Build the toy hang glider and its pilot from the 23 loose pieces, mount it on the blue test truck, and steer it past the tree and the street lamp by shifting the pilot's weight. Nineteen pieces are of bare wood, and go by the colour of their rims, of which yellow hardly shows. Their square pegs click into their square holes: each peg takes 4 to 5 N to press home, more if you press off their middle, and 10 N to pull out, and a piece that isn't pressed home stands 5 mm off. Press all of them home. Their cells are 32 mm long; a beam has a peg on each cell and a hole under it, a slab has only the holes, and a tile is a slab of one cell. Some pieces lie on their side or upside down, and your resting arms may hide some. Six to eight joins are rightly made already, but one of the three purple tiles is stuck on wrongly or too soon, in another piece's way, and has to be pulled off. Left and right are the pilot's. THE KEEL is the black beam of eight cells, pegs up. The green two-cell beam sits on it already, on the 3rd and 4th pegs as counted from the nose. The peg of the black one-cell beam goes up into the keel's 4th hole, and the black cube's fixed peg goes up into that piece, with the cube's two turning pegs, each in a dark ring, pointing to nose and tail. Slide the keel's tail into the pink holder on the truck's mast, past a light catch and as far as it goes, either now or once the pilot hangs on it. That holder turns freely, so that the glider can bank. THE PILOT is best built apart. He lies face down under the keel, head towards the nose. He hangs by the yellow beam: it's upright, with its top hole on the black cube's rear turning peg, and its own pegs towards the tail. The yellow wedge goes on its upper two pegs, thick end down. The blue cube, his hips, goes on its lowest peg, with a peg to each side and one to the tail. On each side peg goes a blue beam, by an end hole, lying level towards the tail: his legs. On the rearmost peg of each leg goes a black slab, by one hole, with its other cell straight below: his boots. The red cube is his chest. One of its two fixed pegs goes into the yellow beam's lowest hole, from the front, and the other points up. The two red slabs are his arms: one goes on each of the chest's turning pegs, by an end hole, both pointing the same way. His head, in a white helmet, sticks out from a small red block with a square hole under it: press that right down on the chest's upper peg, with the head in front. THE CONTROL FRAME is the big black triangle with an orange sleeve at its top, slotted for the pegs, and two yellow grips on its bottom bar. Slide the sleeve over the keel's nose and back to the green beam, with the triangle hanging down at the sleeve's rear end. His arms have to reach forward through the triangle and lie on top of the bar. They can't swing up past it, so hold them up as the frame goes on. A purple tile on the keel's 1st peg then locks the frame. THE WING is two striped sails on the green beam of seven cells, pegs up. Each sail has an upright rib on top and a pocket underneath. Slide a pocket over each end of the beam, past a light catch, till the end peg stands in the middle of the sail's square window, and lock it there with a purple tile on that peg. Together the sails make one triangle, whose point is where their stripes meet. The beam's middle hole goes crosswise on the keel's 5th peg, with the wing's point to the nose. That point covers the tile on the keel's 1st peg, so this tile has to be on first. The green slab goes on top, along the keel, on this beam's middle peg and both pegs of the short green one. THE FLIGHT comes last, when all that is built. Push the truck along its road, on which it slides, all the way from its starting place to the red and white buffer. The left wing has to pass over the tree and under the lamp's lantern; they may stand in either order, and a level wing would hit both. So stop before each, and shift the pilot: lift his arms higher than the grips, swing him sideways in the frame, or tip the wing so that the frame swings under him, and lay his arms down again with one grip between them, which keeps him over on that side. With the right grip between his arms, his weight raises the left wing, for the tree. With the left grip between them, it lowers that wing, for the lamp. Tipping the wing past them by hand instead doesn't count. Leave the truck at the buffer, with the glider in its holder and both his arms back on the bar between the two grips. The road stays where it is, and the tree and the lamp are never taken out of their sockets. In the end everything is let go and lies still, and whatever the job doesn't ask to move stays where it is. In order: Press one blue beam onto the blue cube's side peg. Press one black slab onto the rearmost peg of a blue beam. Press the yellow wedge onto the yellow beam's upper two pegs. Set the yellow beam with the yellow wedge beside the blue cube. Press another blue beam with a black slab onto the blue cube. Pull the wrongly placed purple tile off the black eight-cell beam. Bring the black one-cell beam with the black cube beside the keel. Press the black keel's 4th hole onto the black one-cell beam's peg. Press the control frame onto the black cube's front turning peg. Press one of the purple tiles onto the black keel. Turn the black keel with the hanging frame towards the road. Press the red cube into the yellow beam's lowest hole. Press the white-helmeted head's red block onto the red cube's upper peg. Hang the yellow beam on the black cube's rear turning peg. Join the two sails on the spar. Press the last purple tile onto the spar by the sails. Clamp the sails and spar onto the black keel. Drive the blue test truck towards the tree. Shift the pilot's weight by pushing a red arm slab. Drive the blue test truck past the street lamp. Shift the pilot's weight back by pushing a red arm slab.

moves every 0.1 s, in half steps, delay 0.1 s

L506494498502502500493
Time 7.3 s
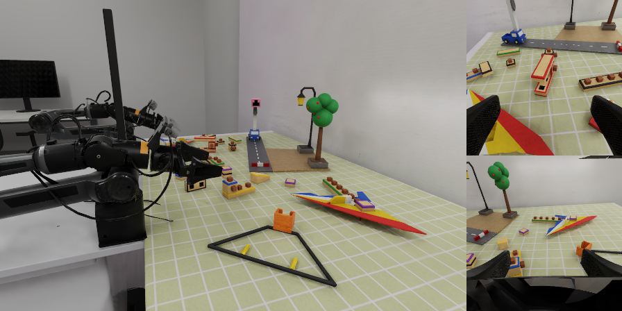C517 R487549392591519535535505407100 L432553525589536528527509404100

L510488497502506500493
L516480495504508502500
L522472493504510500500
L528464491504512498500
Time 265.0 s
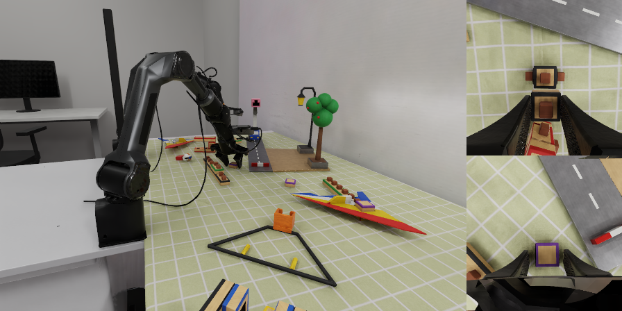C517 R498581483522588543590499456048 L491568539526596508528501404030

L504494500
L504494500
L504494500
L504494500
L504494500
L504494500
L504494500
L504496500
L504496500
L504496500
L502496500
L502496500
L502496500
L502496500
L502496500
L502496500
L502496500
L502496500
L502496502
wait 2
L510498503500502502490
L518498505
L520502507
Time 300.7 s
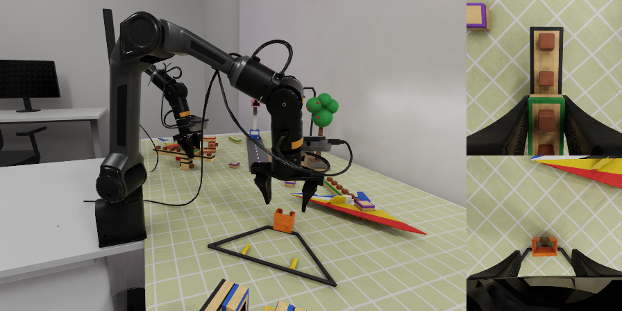C517 R526568376510597522591500458071 L463569471525596490457502410031

hold
L496502504
L496502504
R500506502 L496502504
R500510504 L496502504
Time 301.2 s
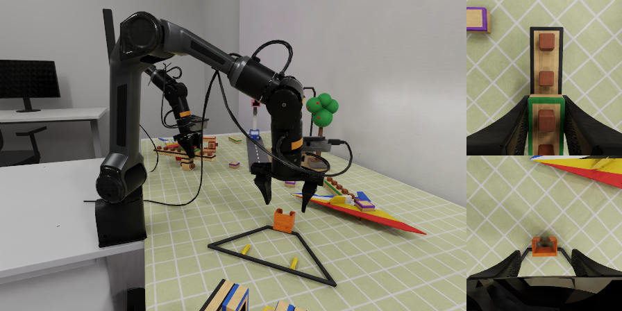C517 R526568376510597522591500458071 L464569471526596489457502410031

R502516504 L496502504
R504516504 L496502504
R504516504 L496502504
R504516504 L496500504
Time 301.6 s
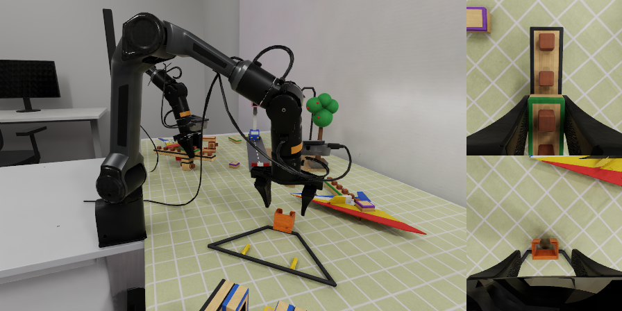C517 R526570377509597522591501458071 L464569471526596490457502410031

R502512504 L498500502
R502512504
R502514504
R502516504
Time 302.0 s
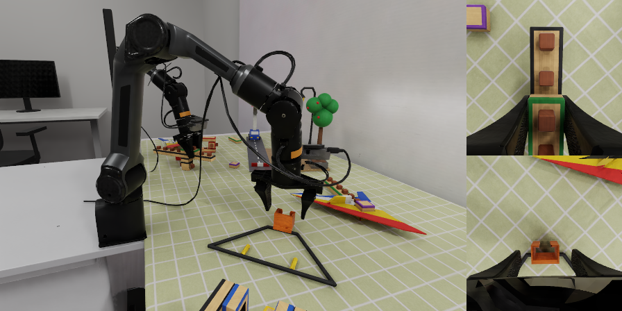C517 R527573377509597522591501458071 L464569471526596490457502410031

R502518504
R502516504
R504516506
R504512504
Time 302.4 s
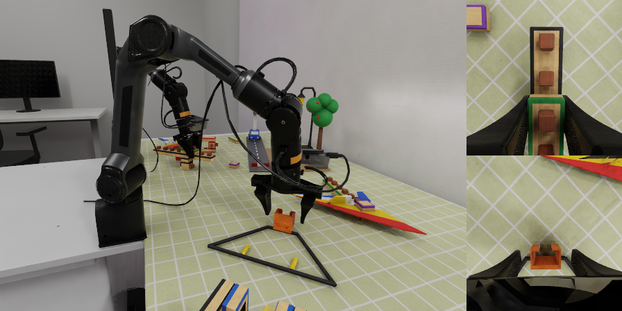C517 R527575378509597522591501458071 L464569471526596490457502410031

R502512504
R502514504
R502516504
R502516504
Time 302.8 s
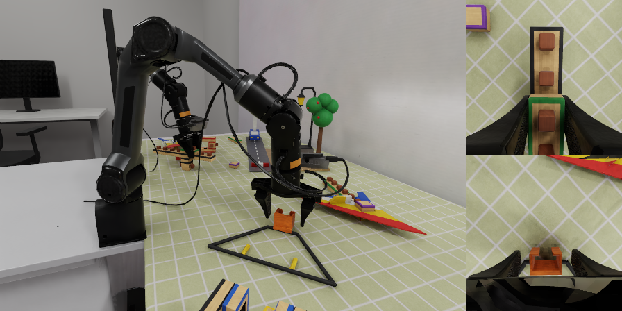C517 R527578378509597522591501458071 L464569471526596490457502410031

R502514504
R502510504500498498460
R502504502500498498460
R502500500500498498460
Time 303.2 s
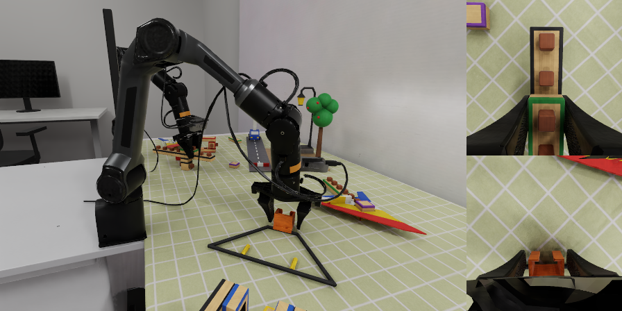C517 R527580379510597522591500458048 L463569472525596490457502410031

R500500500500498500462
R500500500500498500461
R500500500500498498461
hold
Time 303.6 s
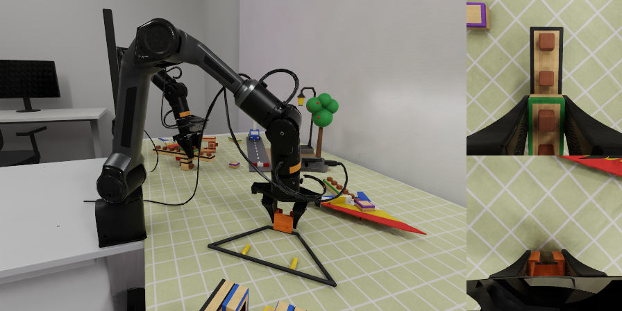C517 R527580379510597522591500458040 L463569472525596490457502410031

hold
hold
hold
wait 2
R500472502 L500474500
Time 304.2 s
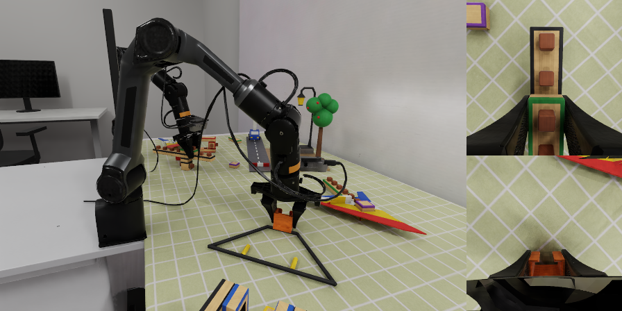C517 R527580379510597522591500459040 L463569472525596490457502410031

R498444504496498498490 L500446502502504496490
R485430523489490485490 L504434508505514482490
R474424541479480473490 L507432516508522468490
R463436554476472463490 L513442519510532456490
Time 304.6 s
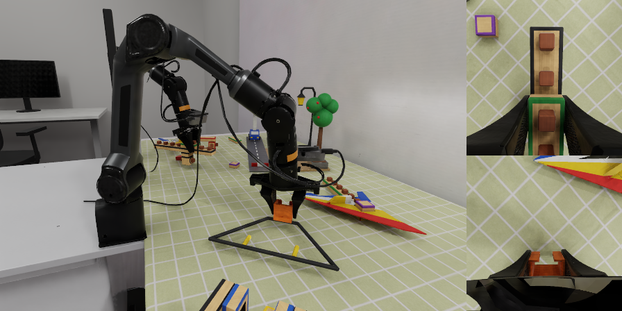C517 R526573382514597520592494462040 L464563472529595491455505411031

R463448558474468457490 L513456521511536450490
R467454558481468451490 L515462521513538447490
R469454560485466449490 L517460521513538447490
R471454561491464447490 L519456519513538447490
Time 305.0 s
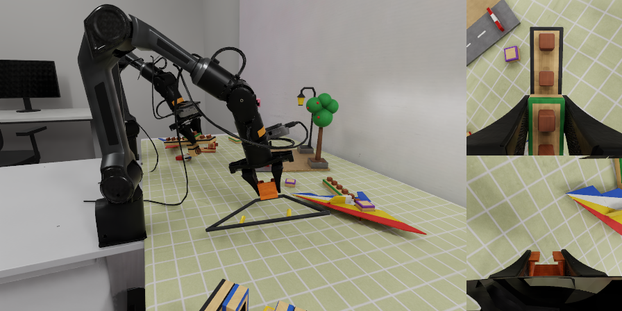C517 R519566392533593513594469483040 L466556476550586489442524422031

R471452563495464446490 L519454519513540445490
R471452565501462446490 L519452521515538445490
R471450567505462446490 L519450521517538445490
R468446570509460448490 L519448521519536445490
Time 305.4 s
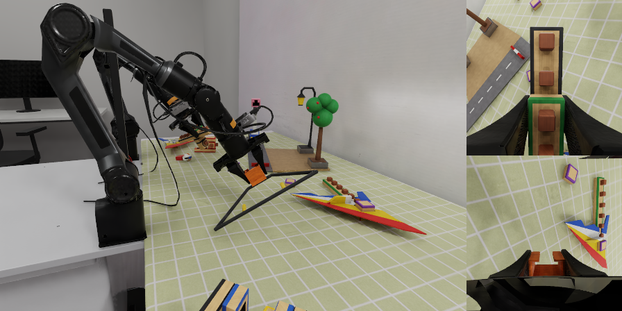C517 R512561403555581521582443504040 L469549480569570483437547438031

R466444574513460449490 L517446521521536445490
R464442578517458451490 L517444521523536445490
R460442580520456453490 L515444519525536447490
R456438586524454457490 L515442519527536447490
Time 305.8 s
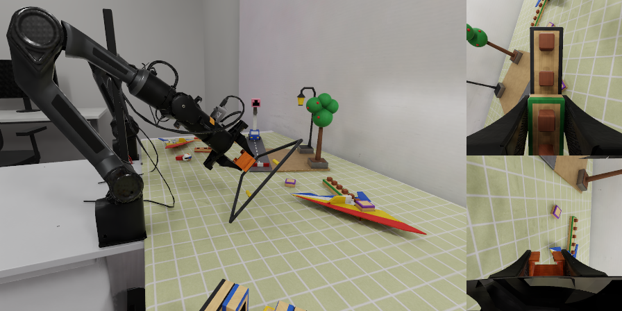C517 R505554415567563540562423518040 L473542484583551476444571457031

R453436590526454459490 L513442519529536449490
R447434593530450465490 L511442519529536451490
R443434597532448468490 L509442516528534455490
R437432601533446474490 L505452512528534461490
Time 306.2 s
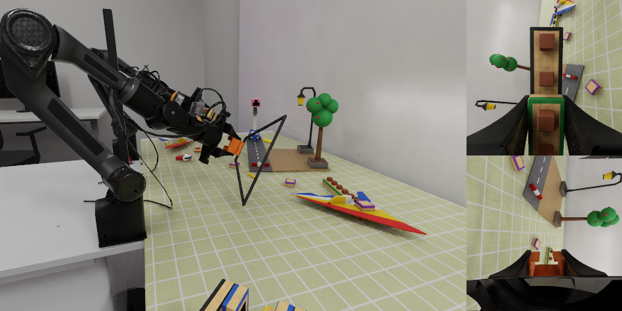C517 R498547428564542564539410520040 L477533489589532467460589480031

R435432605535444478490 L505460510526532467490
R433436603535442486490 L506462508521528473490
R431438603533440490490 L504464508519524475490
R431436601532440496490 L502476502511516485490
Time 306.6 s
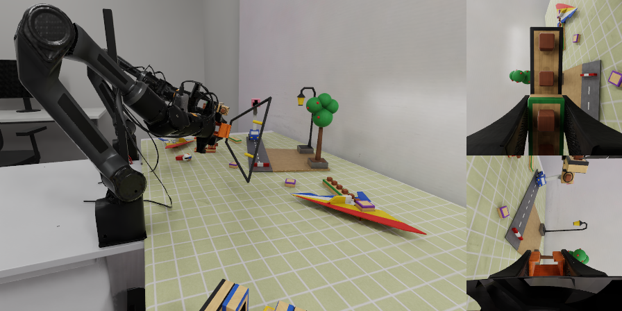C517 R488538444544522587523403513040 L478528492587523457473596499031

R433434597534438498490 L500486498505510490490
R439438591532440502490 L498490496498504496490
R443444587528442503490 L498492498
R458456580522456505490 L500492498
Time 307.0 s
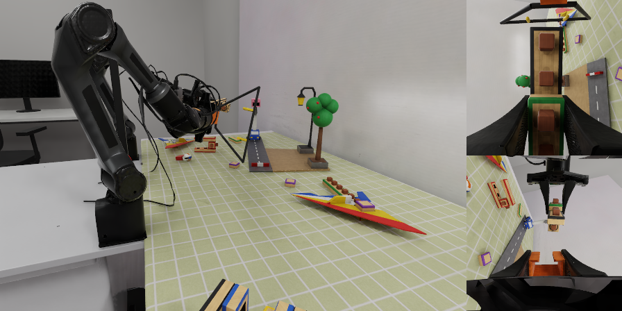C517 R478530460514506599519402503040 L478526492586522454478597504031

R472466573516466505490 L500492498
R486478547510480503490 L500492498
R495486526506490502490 L498492498
R495490512 L498492498
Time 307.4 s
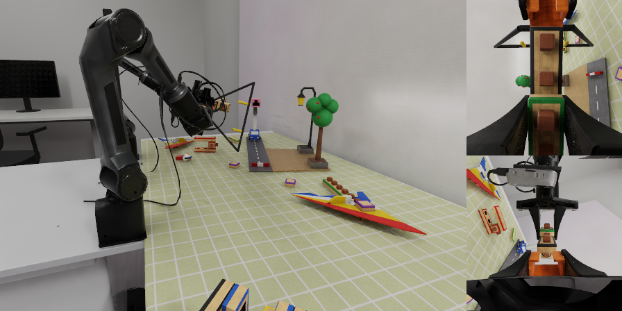C517 R474526470498498600521402498040 L478526493586522454478597504031

R498490508 L500492498
R500490506 L500494498
R502490506 L500494498
R502488506 L500492498
R502488506 L500494498
R502488504 L500494498
R502488504 L500494498
R502488504 L500494498
R500488506 L500492498
R500490506 L500494498
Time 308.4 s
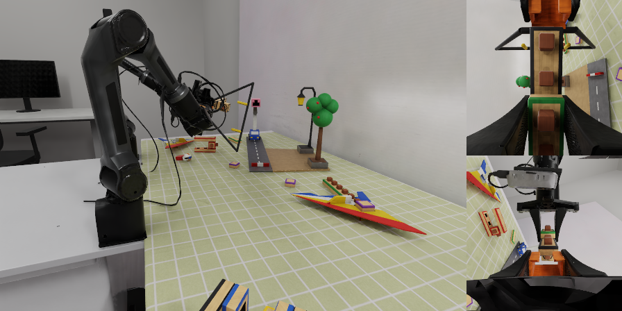C517 R473526470496497600521402498040 L478526492586521453478597504031

R500492504 L500494500
R500494504 L500494500
R500494504 L500496500
R500494504 L500496500
R500494504 L500496500
R500492504 L500496500
R500494502 L500496500
L500496500
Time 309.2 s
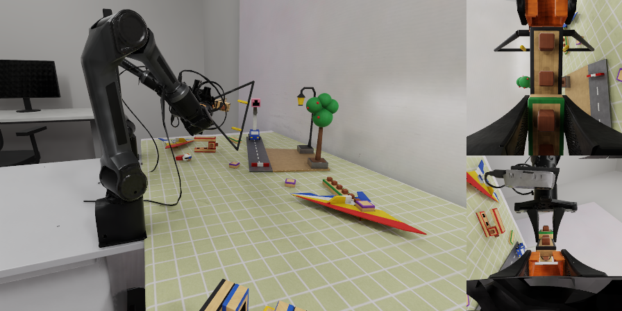C517 R473525471496497600521402497040 L478526492586521453478598504031

hold
hold
hold
hold
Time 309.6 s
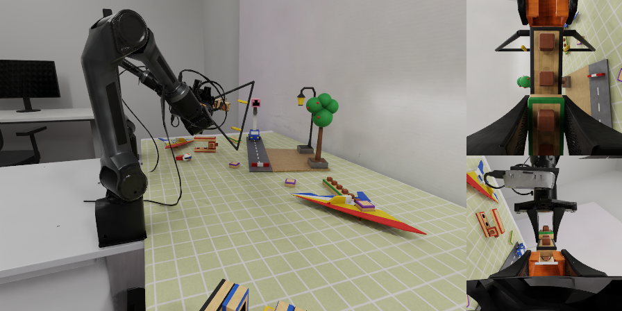C517 R473525471496496600522402497040 L478526492586520453479598503031

hold
hold
R498500506
R495498510500502498490
R495498512
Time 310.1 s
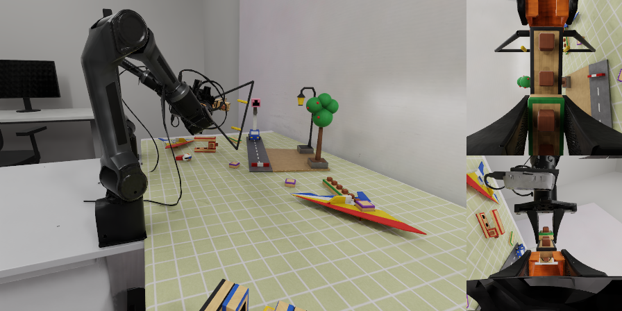C517 R473525471495496600522402497040 L478526492586520453479598503031

R499500512
R506500508
R506502504
R508504502
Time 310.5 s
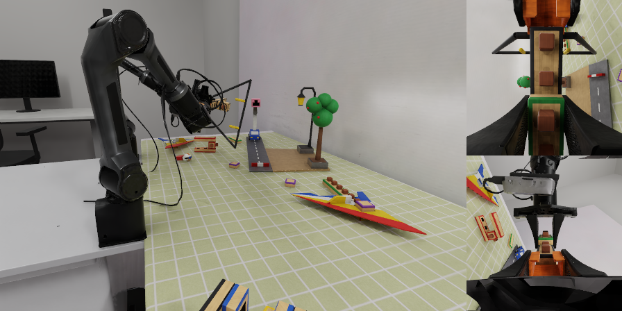C517 R471524473494496600521402497040 L478526492586520453479598503031

R508504500
R508504500
R508504500
R506504500
R508504500
R506504500
R504504500
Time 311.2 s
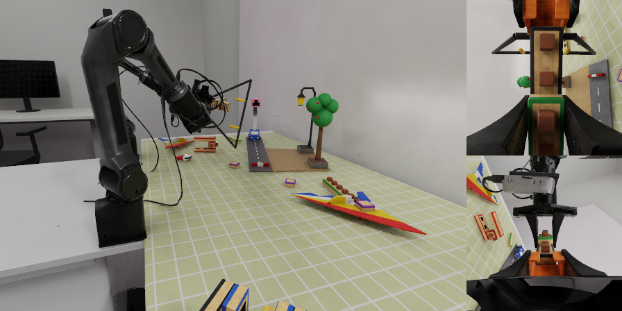C517 R472524473495496600521402497040 L478526492586520453479598503031

R504504500
R506504500
R504504500
R504504500
R504504500
R504504500
R504504500
R504504500
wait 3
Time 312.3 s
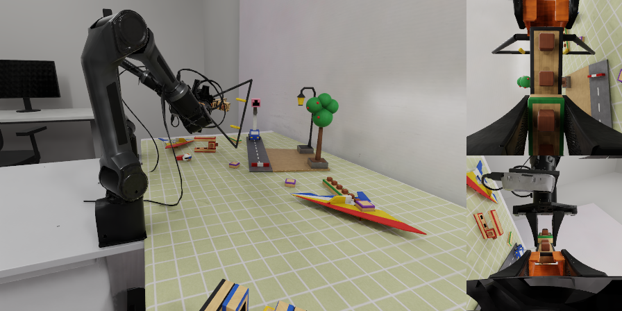C517 R472524473496496600520402497040 L478526492586520453479598503031

R500502502
R500502504500502502490
R502500506
R502500508
R504500508
R502498508
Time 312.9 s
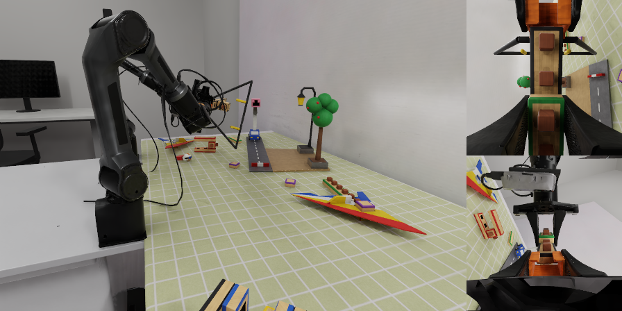C517 R472525474497497600521402497040 L478526492586520453479598503031

R502496508
R502498508
R502498506
hold
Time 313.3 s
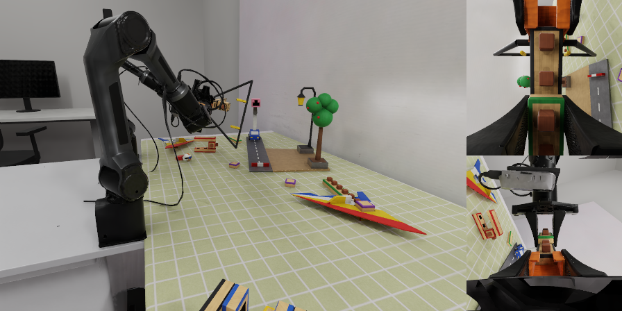C517 R472525475497496600521402497040 L478526492586520453479598503031

hold
hold
R503500510
R503500518498500496490
R505498526
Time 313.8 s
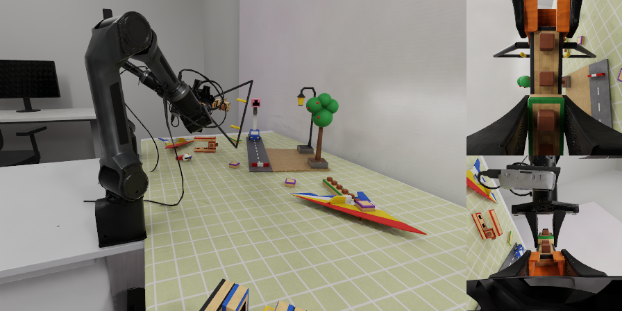C517 R473525476497496600521402497040 L478526492586520453479598503031

R506500530
R508498530
R506498530
R508498530
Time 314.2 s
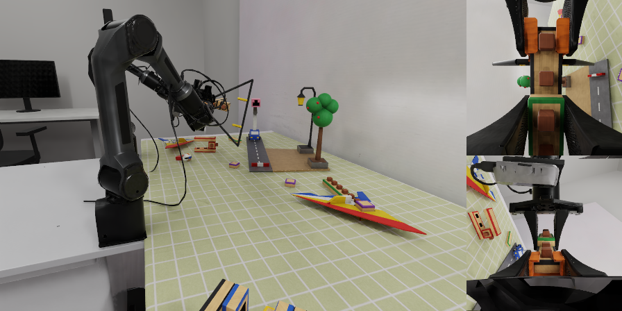C517 R474525481497497600520402498040 L478525492586520453479598503031

R508498530
R508498530
R508498530
R507500524 L495496488500506498490
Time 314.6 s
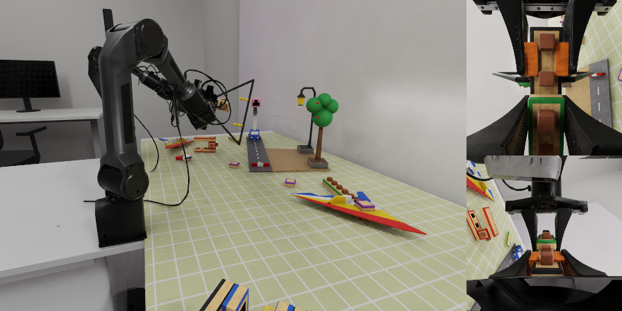C517 R475525486497497600520402498040 L478525492586520453479598503031

R505502516 L491494478498510498490
R504502508 L491494480498510498490
R504504506 L489492475498512496490
R506506506 L487492471498514496490
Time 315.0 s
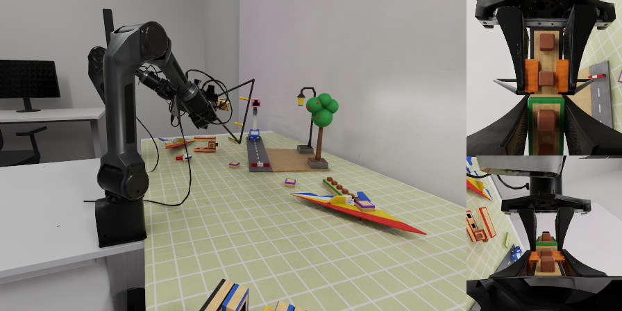C517 R475524489497497600520402497040 L478525492586520452479598502031

R506506506 L486490467498516496490
R506506506498502502490 L484490461498518496490
R506508506 L484490463498518496490
R506508506 L482488459498520494490
